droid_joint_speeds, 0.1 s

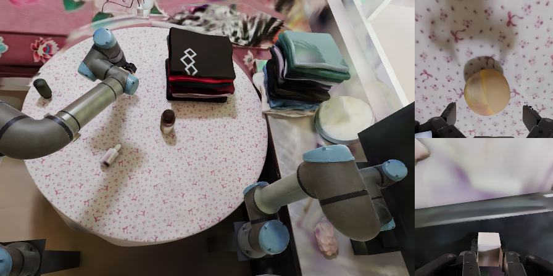R joints 6 -87 122 -146 -96 15, 158 -971 132, -6 -34 -94, 99 -17 0, 28. L joints 58 -38 56 -128 -87 -8, 832 112 78, 31 -13 -94, 39 92 0, 87. Camera -8 2 1128, 39 -24 -89, -10 -97 21

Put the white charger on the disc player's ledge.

[-0.19, -0.03, 0.00, 0.04, 0.00, 0.00, 1.00, 0.00, 0.00, 0.00, 0.00, 0.00, 0.00, 0.00]
